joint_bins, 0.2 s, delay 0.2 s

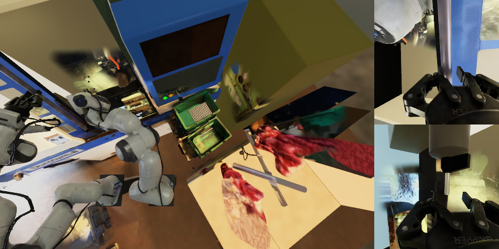R joints -9 44 58 -92 -59 148 133, 640 293 275, 45 40 -80, 75 32 58, 62. L joints -1 -49 11 -145 6 168 1, 484 313 628, 94 9 -34, -9 100 0, 38. Camera 157 -420 1206, 28 0 -96, 0 -100 0

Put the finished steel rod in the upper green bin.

130 128 127 129 127 128 129 178 128 128 128 128 128 128 128 110
